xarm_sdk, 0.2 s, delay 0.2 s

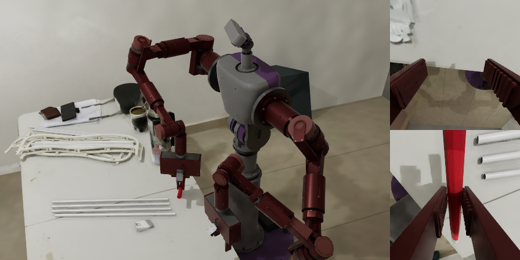R 344 36 76, 1 0 -100, 83 -55 1, 16. L 366 405 129, -7 -2 -100, 0 -100 2, 66. Base. Head -20 54. Camera 922 1254 1279, -39 -73 -56, -88 47 0
right.set_servo_cartesian([344.2, 35.7, 75.7, 179.4, -0.2, 56.4])
right.set_gripper_position(143)
left.set_servo_cartesian([366.4, 405.0, 128.7, 178.6, 4.2, 0.1])
left.set_gripper_position(609)
base.move(0.0, 0.0, 0.0)
head.move(-19.6, 54.0)

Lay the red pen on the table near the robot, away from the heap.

right.set_servo_cartesian([332.5, 45.2, 76.2, 180.0, -0.4, 57.3])
right.set_gripper_position(0)
left.set_servo_cartesian([366.5, 404.9, 128.7, 178.6, 4.2, 0.1])
left.set_gripper_position(611)
head.move(-19.5, 53.9)
